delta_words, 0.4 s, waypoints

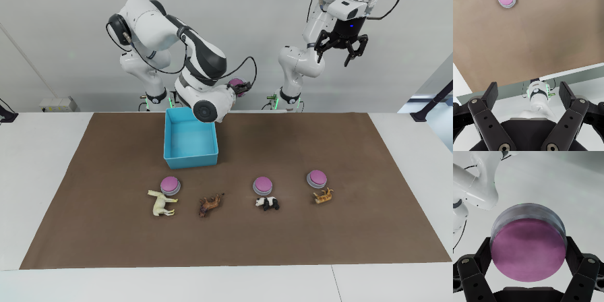R 55 572 733, 32 43 85, -89 45 11, 79. L 379 430 692, 2 100 1, -97 2 25, 88. Camera 891, 2 81 58, 100 -2 0

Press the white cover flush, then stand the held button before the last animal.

R left 49 down 65 near 115 tipnear 31 cw 1 tipleft 13 close 40 L right 3 down 5 away 6 cw 1
